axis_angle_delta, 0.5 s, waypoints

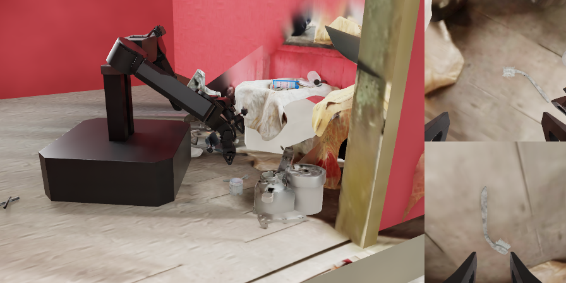R 414 46 111, 9 15 -98, -27 95 12, 30. L 453 159 220, 47 -22 -85, -42 -91 0, 83. Camera 531 -1765 877, -10 93 -34, 99 11 0

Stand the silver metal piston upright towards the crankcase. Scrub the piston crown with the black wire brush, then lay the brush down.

right position: 0.9 -0.8 0.8; rotation: -0.11 -0.50 -0.86 1.5; gripper: 3.0
left rotation: 0.41 0.91 0.03 0.1; gripper: 8.5
